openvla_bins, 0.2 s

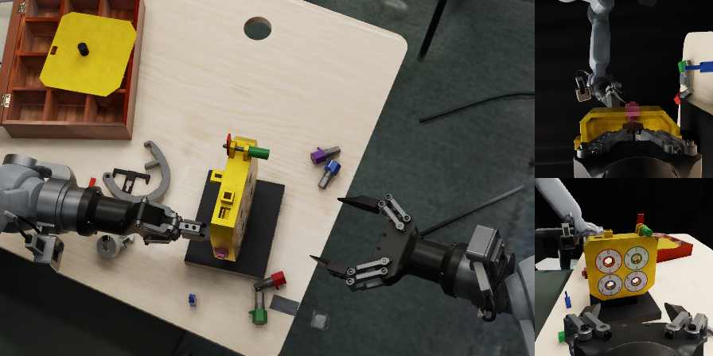R 81 68 946, -84 -24 49, 44 -83 35, 90. L -64 78 950, 98 17 -7, 0 38 92, 0. Camera 1015, 0 -39 -92

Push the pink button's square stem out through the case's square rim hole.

128 128 128 128 128 128 255 128 130 126 128 128 128 0
